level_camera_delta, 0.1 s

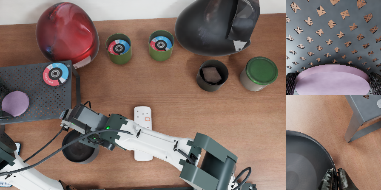R -207 786 176, -55 82 18, 31 0 95, 4. L -469 758 256, 25 96 7, -24 -1 97, 89. Camera 909, -1 93 36, 100 1 0

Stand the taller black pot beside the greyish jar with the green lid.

R509492502500502499496 L501478501499500500483
